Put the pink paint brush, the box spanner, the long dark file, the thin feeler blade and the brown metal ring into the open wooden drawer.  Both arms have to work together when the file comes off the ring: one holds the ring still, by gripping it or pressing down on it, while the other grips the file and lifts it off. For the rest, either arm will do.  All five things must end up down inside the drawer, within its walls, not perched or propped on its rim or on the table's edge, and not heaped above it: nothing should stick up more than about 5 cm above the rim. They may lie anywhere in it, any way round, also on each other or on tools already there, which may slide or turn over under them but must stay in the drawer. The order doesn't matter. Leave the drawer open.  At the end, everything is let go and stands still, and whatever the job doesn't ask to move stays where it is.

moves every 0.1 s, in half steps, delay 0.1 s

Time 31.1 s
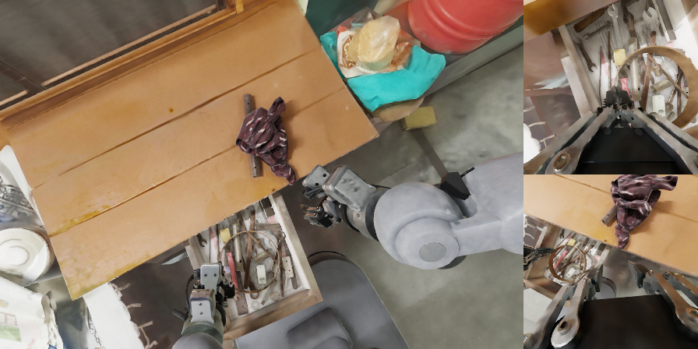C580 R525664268472594519557500582049e630564273 L474706230498589546600501503004e411581168

hold
L499502502500498500518
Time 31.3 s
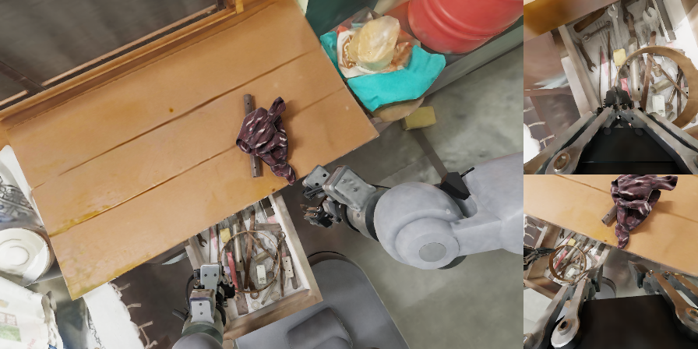C580 R525664268472594519557500582049e630564273 L474706230498589546600501503004e411581168

L499504502500498500518
L499502502500500500515
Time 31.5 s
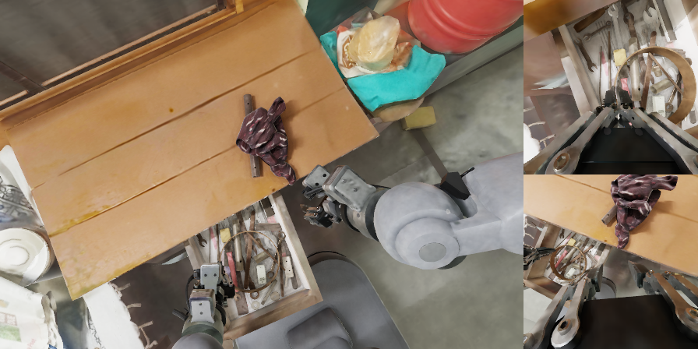C580 R525664268472594519557500582049e630564273 L474706230498589546600501504015e411581168

L499498502500500500506
L499468502
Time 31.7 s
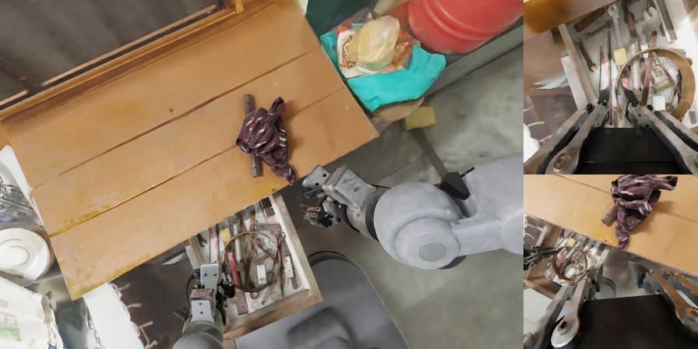C580 R525664268472594519557500582049e630564273 L474706230498589546600501503020e411580167

L500440500
L502400505
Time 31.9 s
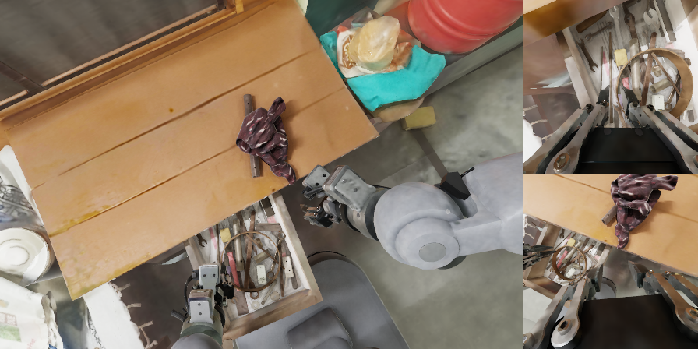C580 R525664268472594519557500582049e630564273 L473701229497589546600501504021e410577165

L501376503e489450410
L479360505e494452367
